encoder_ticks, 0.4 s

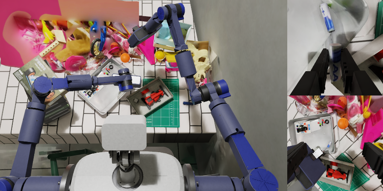R joints 7 103 78 -42 26 97 -17, 662 -14 308, 10 37 -92, 66 -72 -22, 66. L joints -30 96 29 -71 -93 61 -72, 521 38 73, 13 -1 -99, -10 -100 0, 13. Camera 78 -44 1317, 29 0 -96, 0 -100 0
2127,3223,2938,1568,2338,3156,1859,66,1711,3142,2375,1242,986,2741,1228,13

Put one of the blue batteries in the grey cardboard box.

2127,3223,2938,1568,2338,3156,1859,66,1691,3187,2379,1134,1003,2692,1450,0
